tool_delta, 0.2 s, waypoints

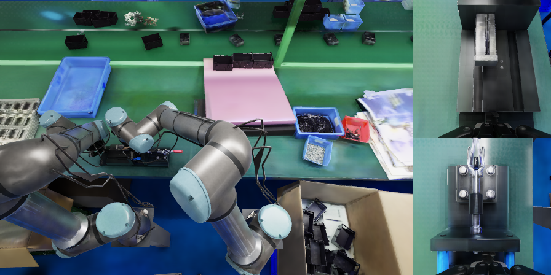R -329 955 449, 0 100 -1, -1 -1 -100, 0. L -512 995 478, 34 94 -1, -2 0 -100, 0. Camera 1039, 0 87 49, 100 0 0

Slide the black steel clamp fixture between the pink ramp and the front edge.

R507500498500500500500 L502500501500501500501
